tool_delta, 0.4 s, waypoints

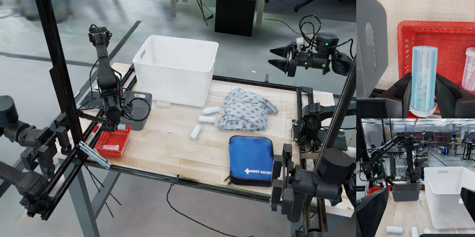R 363 609 1102, -96 4 28, 28 0 96, 80. L -253 898 1027, 2 99 12, -16 12 -98, 22. Camera 976, 0 64 77, 100 -1 0

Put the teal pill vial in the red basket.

R500500500 L487496502500499501478
